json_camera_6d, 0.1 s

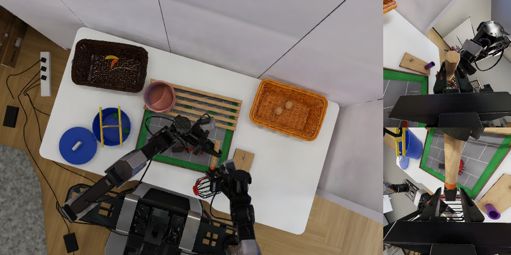R 80 170 1236, -50 -42 76, 87 -19 46, 44. L 97 94 1187, 84 55 5, -28 50 -82, 19. Camera 1415, 0 -4 -100
{"right": {"position": [0.080, 0.170, 1.236], "rotation": [0.043, -0.888, -0.458, 0.867, -0.194, 0.459], "gripper": 0.044}, "left": {"position": [0.097, 0.094, 1.187], "rotation": [0.474, -0.670, -0.572, -0.277, 0.503, -0.819], "gripper": 0.019}}

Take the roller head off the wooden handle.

{"right": {"position": [0.078, 0.170, 1.239], "rotation": [0.041, -0.889, -0.456, 0.870, -0.193, 0.454], "gripper": 0.044}, "left": {"position": [0.097, 0.094, 1.187], "rotation": [0.474, -0.670, -0.572, -0.277, 0.503, -0.819], "gripper": 0.000}}
